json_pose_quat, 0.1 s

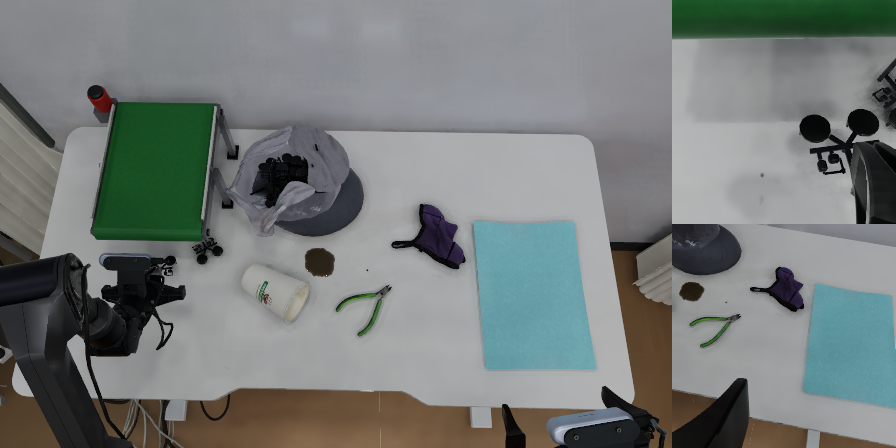R 90 -286 355, 75 9 -66, 16 -99 5, 125. L 351 345 89, 69 0 -72, -1 -100 0, 4. Camera 43 -4 1116, 37 0 -93, 0 -100 -1
{"right": {"position": [0.090, -0.286, 0.355], "rotation": [0.011, -0.907, -0.085, -0.412], "gripper": 0.125}, "left": {"position": [0.351, 0.345, 0.089], "rotation": [0.000, 0.928, -0.006, 0.373], "gripper": 0.004}}

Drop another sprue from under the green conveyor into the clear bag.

{"left": {"position": [0.340, 0.344, 0.103], "rotation": [0.002, 0.938, -0.009, 0.348], "gripper": 0.000}}
